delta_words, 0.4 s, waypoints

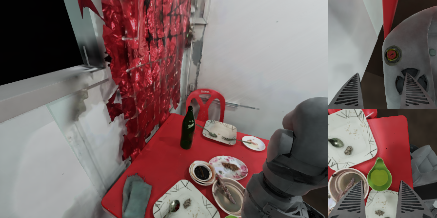R 243 527 144, 0 100 -2, -57 -2 -82, 97. L -249 951 43, -5 98 18, 100 6 -7, 119. Base. Camera 648, 0 54 84, 100 0 0

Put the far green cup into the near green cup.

R left 1 up 46 away 4 tipaway 1 L right 0 tipaway 0 B500500500
